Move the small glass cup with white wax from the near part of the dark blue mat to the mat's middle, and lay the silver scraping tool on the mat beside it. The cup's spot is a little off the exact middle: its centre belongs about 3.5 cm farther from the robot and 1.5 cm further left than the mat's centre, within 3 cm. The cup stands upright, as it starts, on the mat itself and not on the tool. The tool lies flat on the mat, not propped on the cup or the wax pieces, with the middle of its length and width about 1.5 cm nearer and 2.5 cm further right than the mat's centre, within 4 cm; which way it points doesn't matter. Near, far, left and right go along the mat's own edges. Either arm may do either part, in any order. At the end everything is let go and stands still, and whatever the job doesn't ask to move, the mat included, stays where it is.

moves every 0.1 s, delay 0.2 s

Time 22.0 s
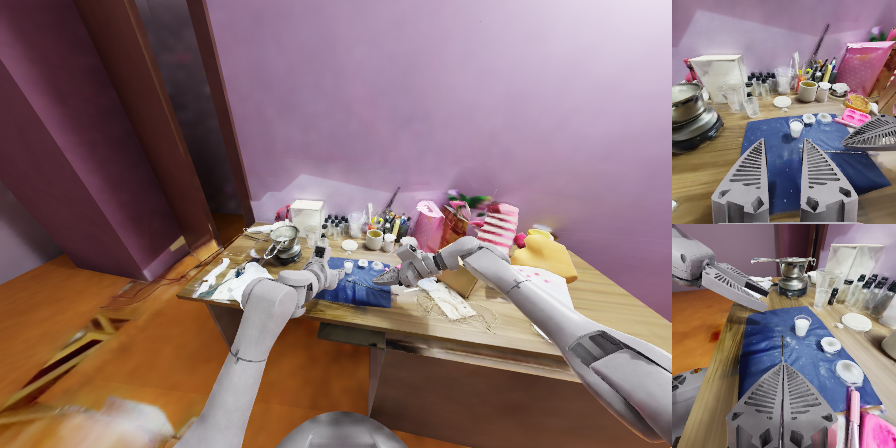C529 R534648390428565525534501594000e598592283 L496633391524555580596500471067e439611257 E500530

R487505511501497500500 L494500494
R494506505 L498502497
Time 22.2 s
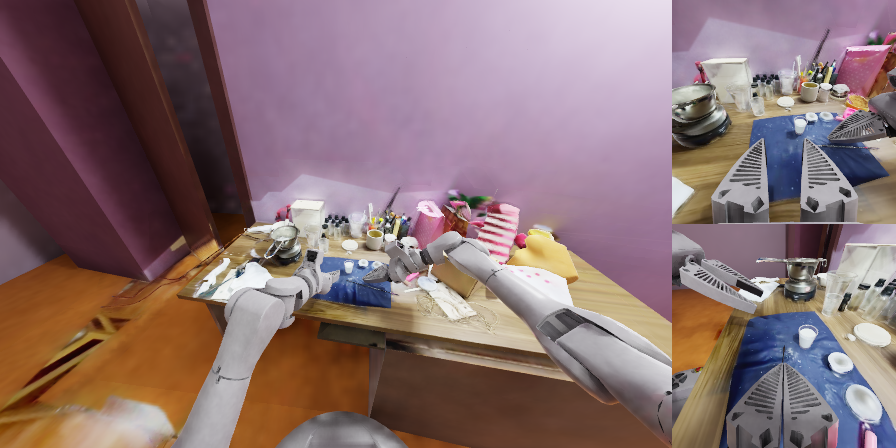C529 R526649393427565521528501596000e593590291 L492632388524553581596500471067e435611252 E500530

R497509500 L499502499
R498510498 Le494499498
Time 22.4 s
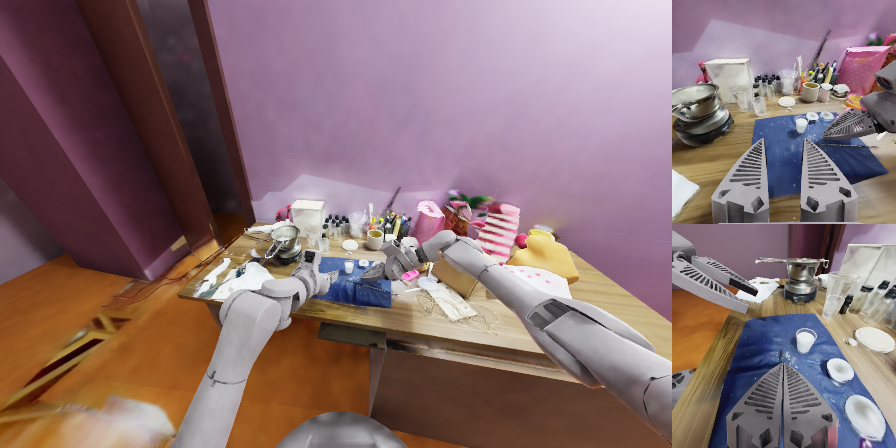C529 R524650396426564520527500596000e591589293 L491631387524553581596500471067e434611251 E500530

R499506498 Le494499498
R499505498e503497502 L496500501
